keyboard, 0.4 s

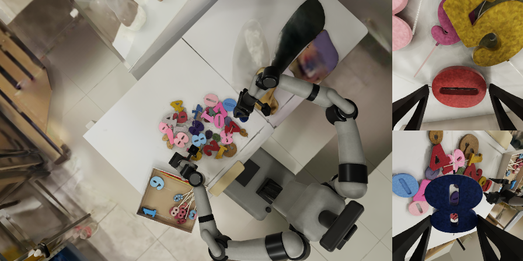R 190 1165 160, -36 85 -38, -31 -50 -81, 63. L -57 1350 -85, -2 100 5, 83 4 -55, 84. Camera 1366, 0 100 6, 100 0 0

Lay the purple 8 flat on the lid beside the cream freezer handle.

R> x41 L> d5 r31 w1
